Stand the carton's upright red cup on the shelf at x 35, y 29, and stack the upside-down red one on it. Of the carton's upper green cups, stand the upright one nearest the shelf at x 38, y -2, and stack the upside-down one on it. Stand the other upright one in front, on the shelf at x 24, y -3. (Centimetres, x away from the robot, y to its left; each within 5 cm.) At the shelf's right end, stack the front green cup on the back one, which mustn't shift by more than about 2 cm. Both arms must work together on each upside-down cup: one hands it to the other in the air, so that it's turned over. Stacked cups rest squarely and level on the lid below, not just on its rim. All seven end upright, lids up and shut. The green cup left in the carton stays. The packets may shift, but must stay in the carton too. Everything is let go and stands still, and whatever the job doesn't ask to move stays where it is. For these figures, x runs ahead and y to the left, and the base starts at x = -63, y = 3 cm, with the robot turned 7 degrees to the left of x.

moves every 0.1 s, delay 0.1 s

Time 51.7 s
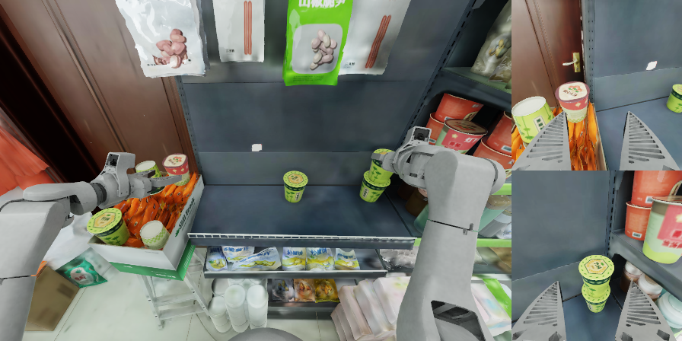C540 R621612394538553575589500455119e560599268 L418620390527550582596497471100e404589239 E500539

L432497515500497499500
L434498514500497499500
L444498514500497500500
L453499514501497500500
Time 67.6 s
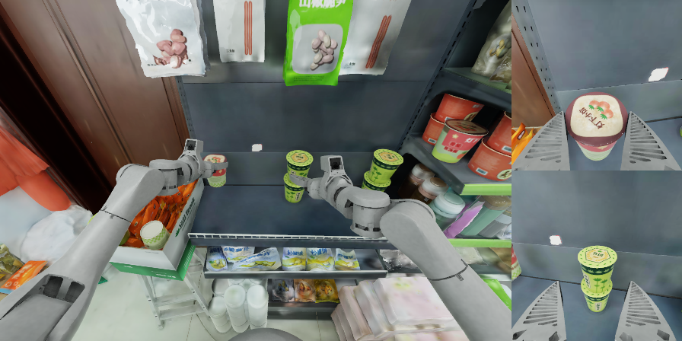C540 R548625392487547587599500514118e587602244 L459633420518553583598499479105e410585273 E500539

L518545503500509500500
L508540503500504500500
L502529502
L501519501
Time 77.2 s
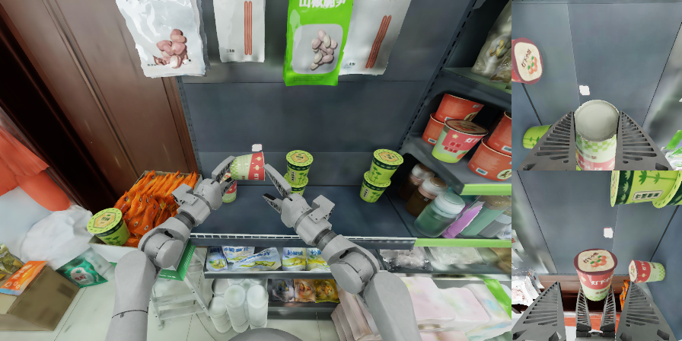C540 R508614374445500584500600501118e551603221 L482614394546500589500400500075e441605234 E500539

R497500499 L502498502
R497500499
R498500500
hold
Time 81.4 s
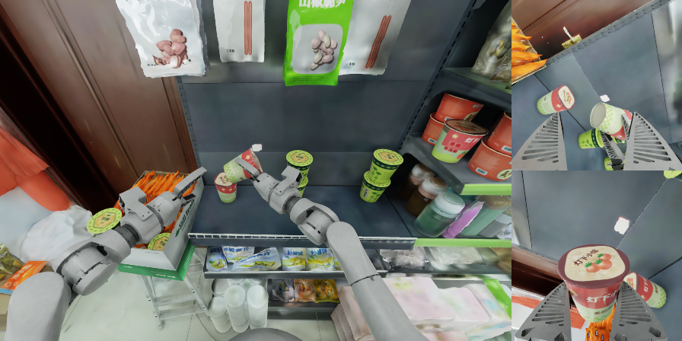C540 R488619397440513579543589518089e556605248 L451615372541523588549413500118e422595214 E500539

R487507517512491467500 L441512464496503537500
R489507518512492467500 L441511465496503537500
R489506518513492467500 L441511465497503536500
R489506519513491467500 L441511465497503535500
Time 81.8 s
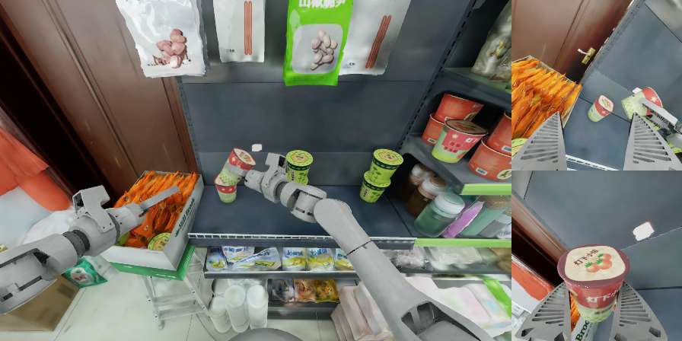C540 R481624403440530574574556537089e562602261 L425618360525543587586450500118e408582203 E500539

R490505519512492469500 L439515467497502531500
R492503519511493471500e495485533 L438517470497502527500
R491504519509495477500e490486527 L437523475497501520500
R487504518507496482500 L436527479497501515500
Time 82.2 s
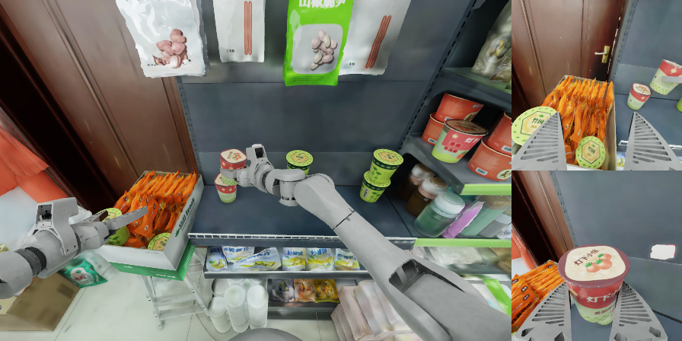C540 R477629408447543573584515552089e563597274 L400623350507551586599489498118e402568194 E500539

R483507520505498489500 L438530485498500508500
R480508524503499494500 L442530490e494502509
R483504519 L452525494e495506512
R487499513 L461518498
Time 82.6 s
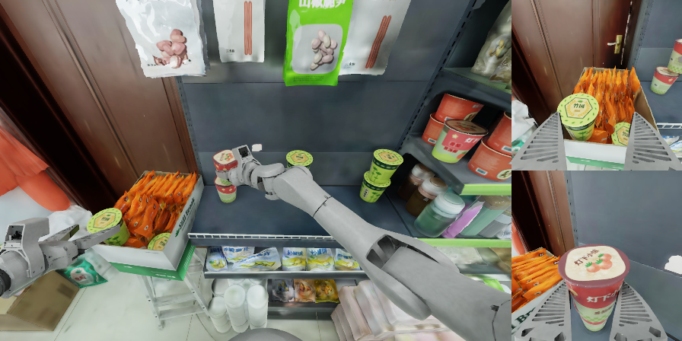C540 R470634415452548573584500555089e557592281 L377635345503553585600499498118e399564194 E500539

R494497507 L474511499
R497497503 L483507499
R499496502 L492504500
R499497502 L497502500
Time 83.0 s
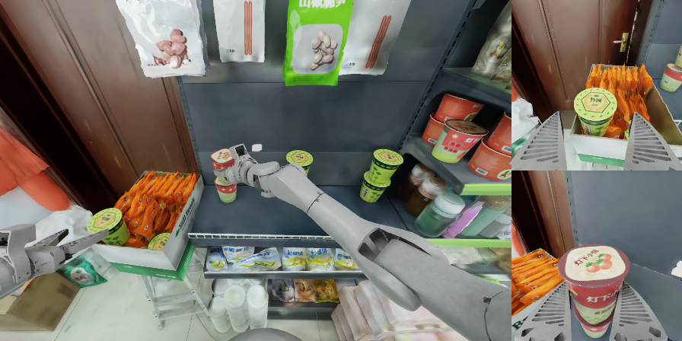C540 R469635417452548574584500555089e554591283 L368639345502553585600499498118e398565197 E500539

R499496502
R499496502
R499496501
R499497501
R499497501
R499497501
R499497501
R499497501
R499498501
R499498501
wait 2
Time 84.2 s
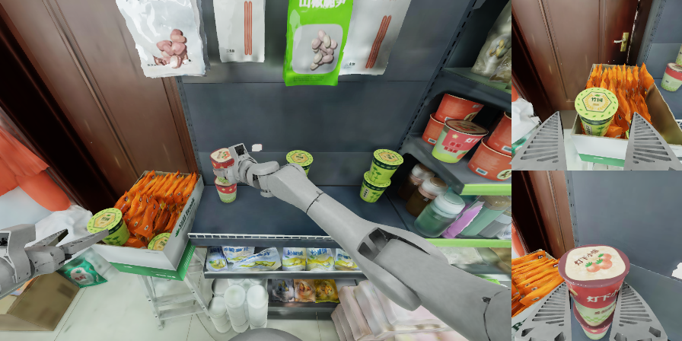C540 R468634418452547574584500555089e554590283 L367639345502553585600499498118e397566198 E500539

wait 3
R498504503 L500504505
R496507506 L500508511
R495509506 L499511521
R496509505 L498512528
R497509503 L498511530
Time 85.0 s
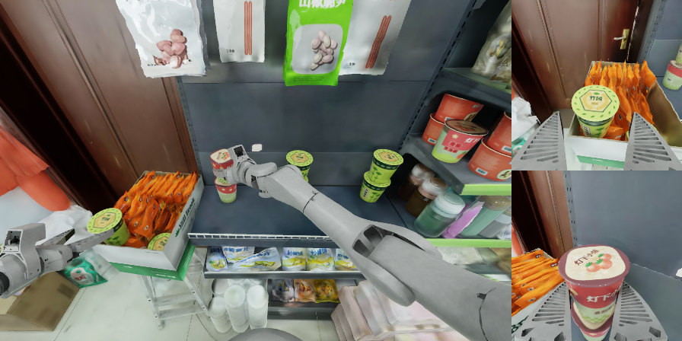C540 R467637420452547574584499555089e552589284 L368644349503554584600499498118e396568203 E500539

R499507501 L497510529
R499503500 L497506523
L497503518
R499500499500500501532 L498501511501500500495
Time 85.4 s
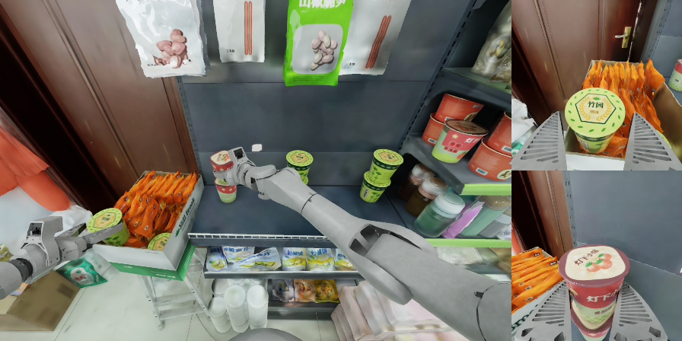C540 R467639421452547574584500555089e551589285 L368649358503554584600499498118e395572211 E500539

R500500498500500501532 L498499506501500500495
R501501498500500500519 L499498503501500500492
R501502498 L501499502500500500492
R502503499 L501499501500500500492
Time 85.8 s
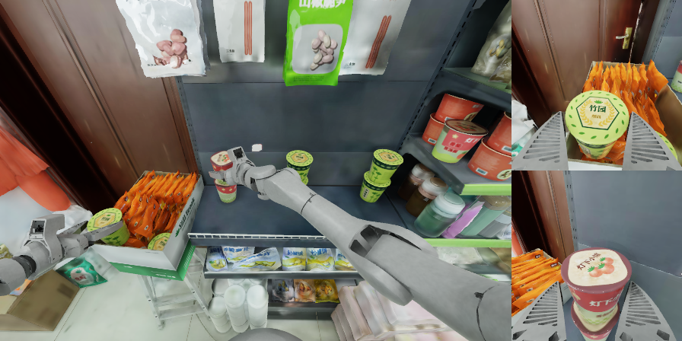C540 R466638420451546574584500555118e551589284 L367649360503553585600499498109e394573213 E500539

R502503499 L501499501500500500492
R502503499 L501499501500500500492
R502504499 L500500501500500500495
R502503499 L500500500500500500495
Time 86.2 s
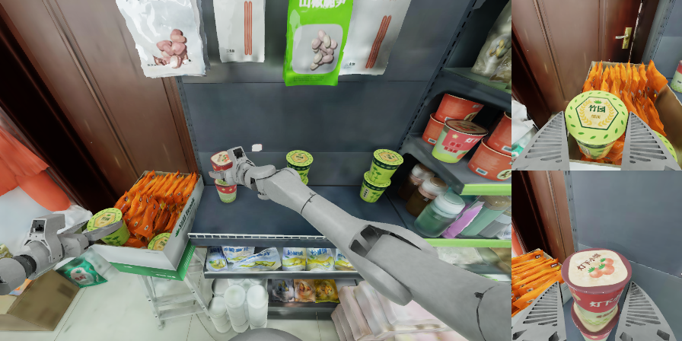C540 R466638420451546574584500555118e551589284 L368649360503553585600499498105e394572213 E500539

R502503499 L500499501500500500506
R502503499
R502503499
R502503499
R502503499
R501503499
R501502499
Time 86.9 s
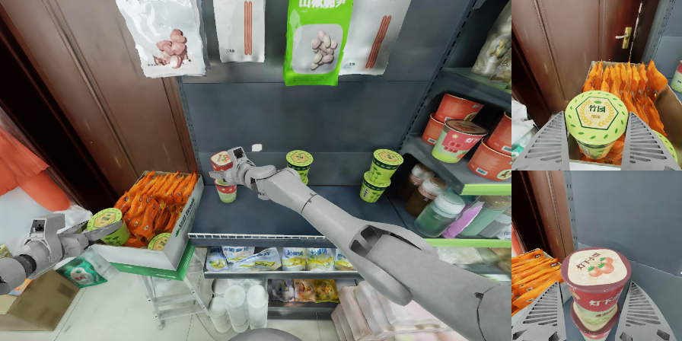C540 R466639420451546574584500555118e551589284 L367649361503553585600499497105e394572213 E500539

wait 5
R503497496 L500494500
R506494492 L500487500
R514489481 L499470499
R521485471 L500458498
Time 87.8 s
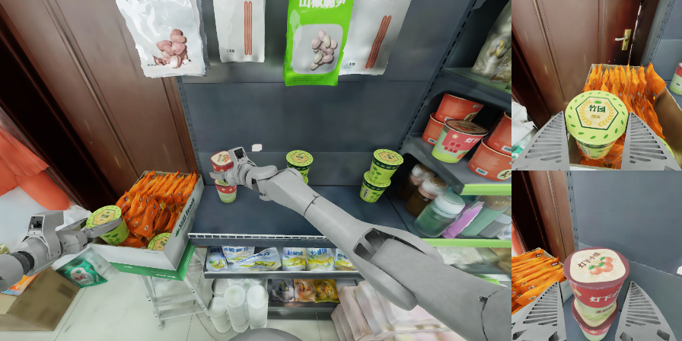C540 R468637418452546574584499555118e554591282 L368645361503553585600499497105e394571212 E500539

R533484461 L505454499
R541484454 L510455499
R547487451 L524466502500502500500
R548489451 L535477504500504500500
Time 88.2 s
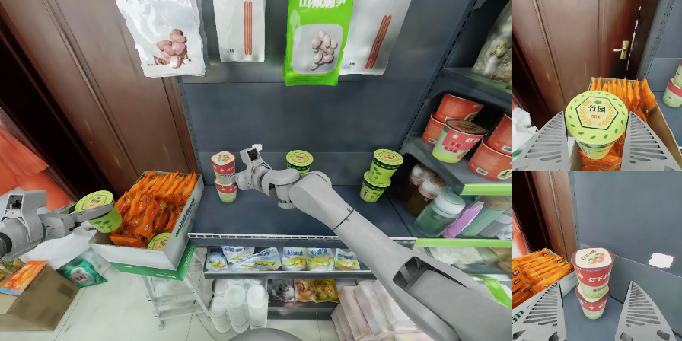C540 R481628403452545575584500555118e568598271 L370626362503552585600499497105e392567209 E500539

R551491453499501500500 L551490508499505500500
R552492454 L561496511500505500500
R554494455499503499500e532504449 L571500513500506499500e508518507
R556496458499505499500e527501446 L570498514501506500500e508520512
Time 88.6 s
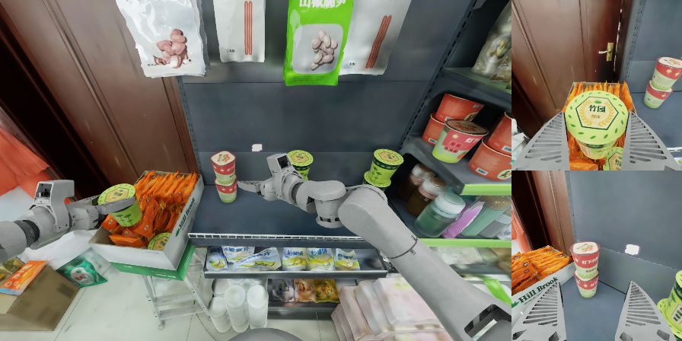C540 R502621386453545576585500552118e585601254 L392623365509553584600499490105e393568210 E500539

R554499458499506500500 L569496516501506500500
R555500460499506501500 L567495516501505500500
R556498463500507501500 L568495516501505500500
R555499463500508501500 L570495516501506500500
